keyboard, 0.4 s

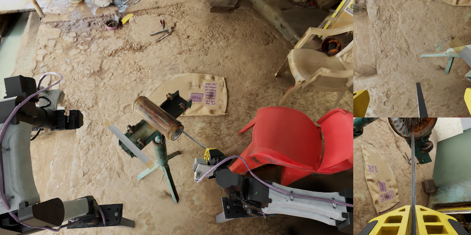R 116 727 286, -37 27 89, 25 -89 38, 4. L -396 591 342, -2 91 42, 100 0 7, 94. Camera 1583, -1 86 52, 100 1 0

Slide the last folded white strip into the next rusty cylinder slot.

R> x2
